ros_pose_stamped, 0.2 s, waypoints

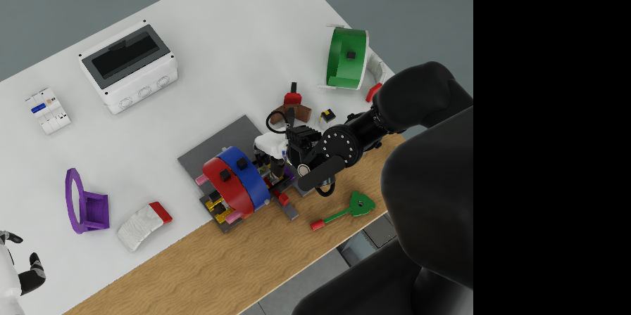R 410 -64 56, -13 65 -74, 99 7 -12, 22, tips -110 116 151, -124 163 166, -106 114 121, -122 112 104, -143 110 95. L 416 408 291, 46 -64 -61, 88 24 42, 25, tips 48 113 187, 51 175 197, 52 125 145, 71 130 131, 93 133 126. Camera 27 244 1173, 36 -22 -91, -52 -85 0
right_pose: {position: {x: 0.4095, y: -0.0643, z: 0.0561}, orientation: {x: -0.651, y: -0.670, z: -0.201, w: 0.295}}
right_gripper: {position: 0.0215}
right_thumb: {thumb_x: -0.1103, thumb_y: 0.1160, thumb_z: 0.1508}
right_index: {index_x: -0.1237, index_y: 0.1631, index_z: 0.1655}
right_middle: {middle_x: -0.1063, middle_y: 0.1140, middle_z: 0.1211}
right_ring: {ring_x: -0.1220, ring_y: 0.1121, ring_z: 0.1041}
right_little: {little_x: -0.1433, little_y: 0.1100, little_z: 0.0952}
left_pose: {position: {x: 0.4156, y: 0.4082, z: 0.2913}, orientation: {x: 0.611, y: 0.659, z: -0.084, w: 0.431}}
left_gripper: {position: 0.0255}
left_thumb: {thumb_x: 0.0482, thumb_y: 0.1134, thumb_z: 0.1865}
left_index: {index_x: 0.0513, index_y: 0.1748, index_z: 0.1972}
left_middle: {middle_x: 0.0524, middle_y: 0.1248, middle_z: 0.1447}
left_ring: {ring_x: 0.0706, ring_y: 0.1296, ring_z: 0.1312}
left_little: {little_x: 0.0927, little_y: 0.1331, little_z: 0.1257}

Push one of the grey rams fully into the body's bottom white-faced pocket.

right_pose: {position: {x: 0.4097, y: -0.0627, z: 0.0568}, orientation: {x: -0.650, y: -0.670, z: -0.202, w: 0.298}}
right_gripper: {position: 0.0000}
right_thumb: {thumb_x: -0.1104, thumb_y: 0.1159, thumb_z: 0.1508}
left_gripper: {position: 0.0299}
